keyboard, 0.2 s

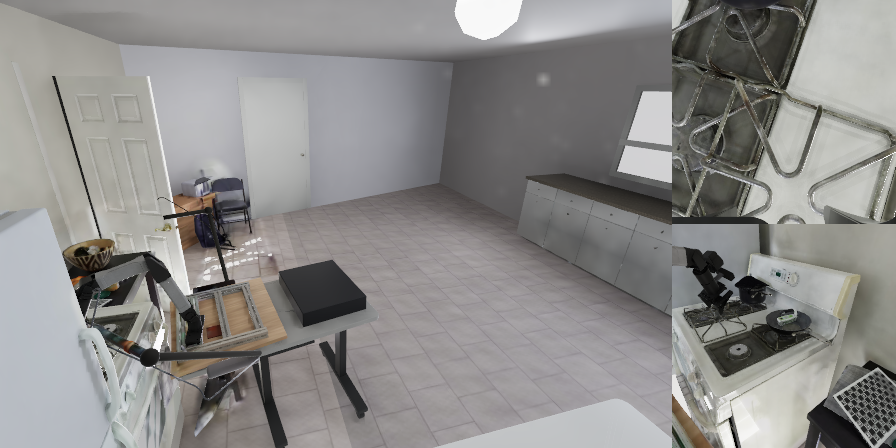R -1018 948 1046, -30 86 -40, -54 20 82, 73. Camera 1047, 0 38 93, 100 0 0

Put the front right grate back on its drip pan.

> a1 r1 w2 x1
